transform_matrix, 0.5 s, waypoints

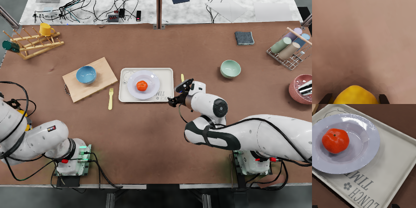R 280 -74 195, 51 40 -76, 61 -79 0, 80. L 230 931 31, -1 0 -100, 91 -42 -1, 52. Camera -97 20 1040, 36 1 -93, 0 -100 -1
right matrix: 0.603 0.613 0.511 0.280 0.467 -0.790 0.397 -0.074 0.647 -0.001 -0.762 0.195; gripper: 0.080
left matrix: 0.421 0.907 -0.008 0.230 0.907 -0.421 0.004 0.931 0.000 -0.009 -1.000 0.031; gripper: 0.052

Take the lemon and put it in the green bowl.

right matrix: 0.566 0.660 0.495 0.291 0.495 -0.752 0.436 -0.026 0.659 -0.002 -0.752 0.197
left matrix: 0.418 0.908 -0.007 0.233 0.908 -0.418 0.001 0.912 -0.002 -0.007 -1.000 0.074; gripper: 0.012
